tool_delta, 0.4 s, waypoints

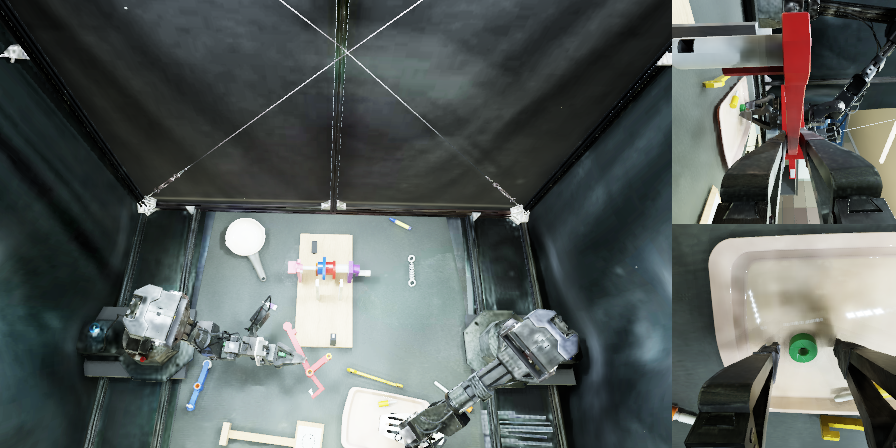R 207 1231 14, 2 100 -2, -99 3 17, 40. L -57 1129 165, 100 0 -9, 0 -100 2, 8. Camera 1249, 2 90 43, 100 -2 0

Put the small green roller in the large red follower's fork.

R499497503501499499501 L500500500500500500492
